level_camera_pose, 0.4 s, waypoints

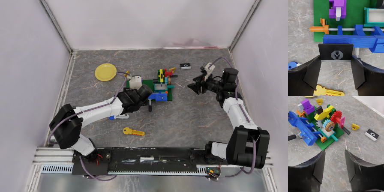R 228 774 501, -72 30 62, 66 1 75, 46. L -65 849 448, 0 68 73, 100 -3 2, 65. Camera 962, -3 88 48, 100 3 0
R557694375428530562566501575046 L484712362500568573600497502065

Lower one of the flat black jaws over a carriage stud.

L484717363499570572600499503024
